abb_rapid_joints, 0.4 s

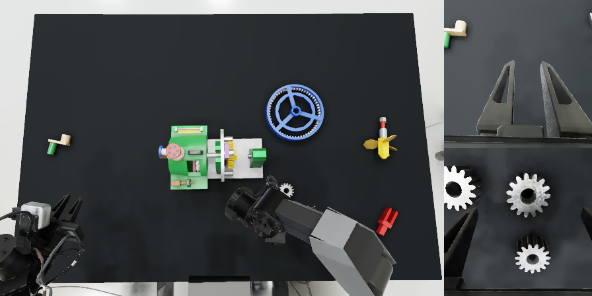R joints 52 111 -88 68 -32 150, 247 -152 48, -1 -34 -94, -100 4 0, 92. L joints 24 50 -34 -4 -32 10, 297 340 191, 78 -12 -61, -15 -99 0, 21. Camera 325 3 853, 14 0 -99, 0 -100 0
T_ROB_R: MoveAbsJ [52.0,111.1,-87.8,68.0,-31.7,150.0], vmax, fine, tool0;
T_ROB_R: g_MoveTo 92.1;
T_ROB_L: MoveAbsJ [24.1,50.4,-33.7,-3.5,-31.6,9.9], vmax, fine, tool0;
T_ROB_L: g_MoveTo 21.4;

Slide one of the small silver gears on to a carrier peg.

T_ROB_R: MoveAbsJ [51.4,111.2,-87.5,68.2,-31.8,149.8], vmax, fine, tool0;
